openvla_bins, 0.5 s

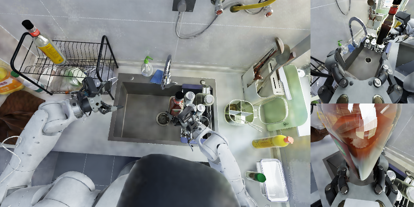R 82 18 737, -67 -65 37, 74 -64 21, 70. L -158 -36 653, 87 -35 34, 45 85 -28, 103. Camera 931, 0 -32 -95

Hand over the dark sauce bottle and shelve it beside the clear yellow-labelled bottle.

107 122 124 127 124 115 63 145 134 126 129 133 145 219
